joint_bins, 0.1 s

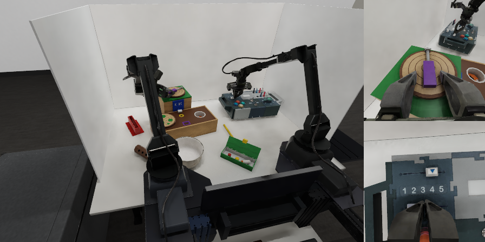R joints 7 32 -3 -7 41 17, 542 -244 100, 34 -3 -94, -9 -100 0, 0. L joints 8 33 6 -85 63 123, 533 193 189, 44 -82 -36, -88 -47 0, 46. Camera -402 323 664, 79 -17 -59, -21 -98 0

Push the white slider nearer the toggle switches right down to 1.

129 128 128 128 128 129 0 128 128 128 128 128 128 171
